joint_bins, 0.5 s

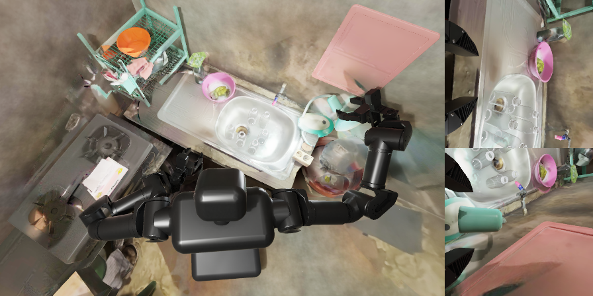R joints 8 -74 -38 -87 -25 40 71, 468 -598 351, 67 34 -66, 54 -83 12, 81. L joints 5 70 -39 -145 56 16 39, 357 120 136, 78 -39 -49, -45 -89 0, 61. Camera -33 -3 1311, 32 -2 -95, -7 -100 -1

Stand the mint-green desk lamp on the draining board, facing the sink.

128 128 128 128 128 128 128 216 135 141 131 122 134 120 133 167
